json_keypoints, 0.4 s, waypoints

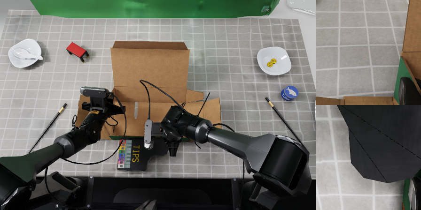R 169 -30 53, 0 -1 -100, 100 -1 0, 3. L 310 189 72, 77 -13 -62, -12 -99 6, 2. Camera 2 2 856, 34 2 -94, 2 -100 -2
{"right": {"points": [169.1, -29.4, 173.2, 157.7, -29.9, 53.2, 180.2, -30.2, 53.2]}, "left": {"points": [217.8, 204.6, 147.2, 309.0, 177.8, 73.1, 311.7, 200.1, 71.7]}}

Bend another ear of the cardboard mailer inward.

{"right": {"points": [170.7, -31.1, 174.4, 161.1, -31.3, 54.4, 181.1, -31.6, 54.4]}, "left": {"points": [192.8, 190.8, 126.8, 296.5, 177.6, 67.1, 297.1, 197.6, 67.0]}}
